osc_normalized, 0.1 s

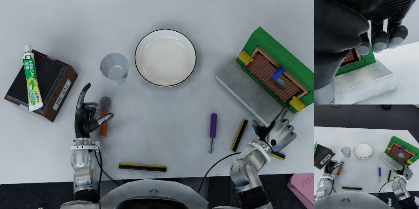R 274 -313 40, 69 -3 -73, -44 77 -45, 84, tips -5 -42 139, -7 -148 131, 13 -74 87, 27 -78 83, 40 -81 75. L 286 148 91, 59 -76 26, 80 60 -5, 85, tips -15 44 135, -17 151 126, 5 79 82, 19 82 79, 34 82 75. Camera 61 -6 947, 25 1 -97, 4 -100 0

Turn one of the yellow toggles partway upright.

[0.002, 0.007, 0.036, 0.000, 0.000, 0.000, -1.00, 0.000, 0.000, 0.000, 0.000, 0.000, 0.000, 0.000, 0.000, 0.000, 0.000, 0.000, 0.000, 0.000, 0.000, 0.000, 0.000, 0.000, 0.000, 0.000, 0.000, 0.000, -1.00, 0.000, 0.000, 0.000, 0.000, 0.000, 0.000, 0.000, 0.000, 0.000, 0.000, 0.000, 0.000, 0.000, 0.000, 0.000]
